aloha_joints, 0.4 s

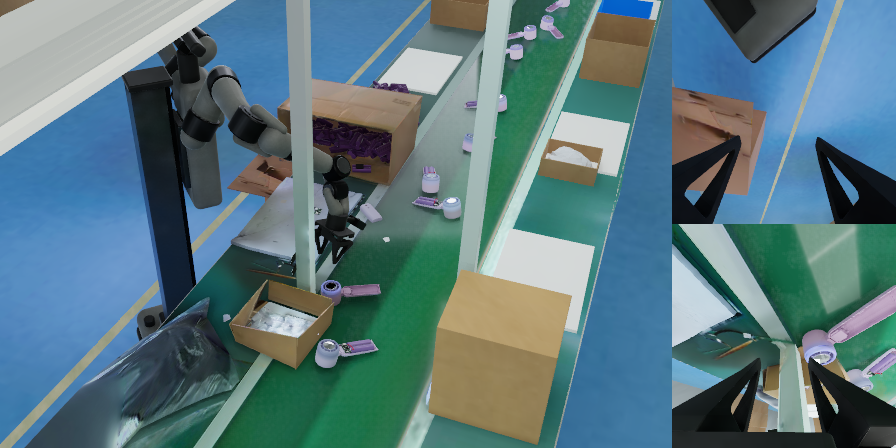R joints -59 89 -77 -98 39 64 -40, 249 -515 88, -28 -10 -96, 32 -95 0, 59. L joints -40 114 -96 -116 -53 -12 -16, 111 421 7, 0 1 -100, -82 57 0, 89. Torso joints 566. Base. Camera -435 -2118 1449, 33 74 -58, 91 -40 0
[-0.705, 1.984, -1.670, -2.033, -0.926, -0.207, -0.275, 0.99, -1.031, 1.547, -1.343, -1.705, 0.678, 1.118, -0.700, 0.65, 0.566, 0.000, 0.000, 0.000]

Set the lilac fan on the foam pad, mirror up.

[-0.705, 1.984, -1.670, -2.033, -0.926, -0.207, -0.275, 0.99, -0.989, 1.478, -1.288, -1.532, 0.595, 1.125, -0.827, 0.78, 0.566, 0.000, 0.000, 0.000]
